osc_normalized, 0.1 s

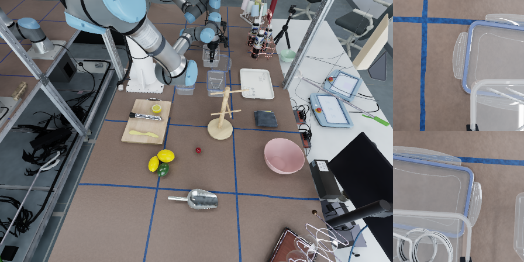R 450 127 97, 0 4 -100, 1 -100 -4, 3. L 447 318 95, -1 -5 -100, 1 -100 5, 3. Camera 396 -1134 1002, -2 57 -82, 100 5 1

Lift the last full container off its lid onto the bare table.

[-0.090, 0.003, -0.018, 0.000, 0.000, 0.000, 0.99, -0.085, 0.003, -0.018, 0.000, 0.000, 0.000, 1.00]
